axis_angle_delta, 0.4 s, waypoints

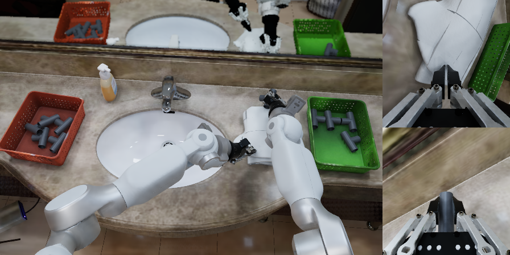R 861 -248 69, 89 -2 -46, -25 -86 -44, 22. L 626 -181 39, 43 -60 -67, 40 -55 74, 6. Camera 63 -14 1001, 55 5 -83, 8 -100 0

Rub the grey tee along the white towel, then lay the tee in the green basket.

right position: -3.9 -4.0 4.5; rotation: 0.26 0.42 -0.87 7.3; gripper: 1.5
left position: -1.0 4.6 7.2; rotation: 0.68 0.24 0.69 2.2; gripper: 3.4
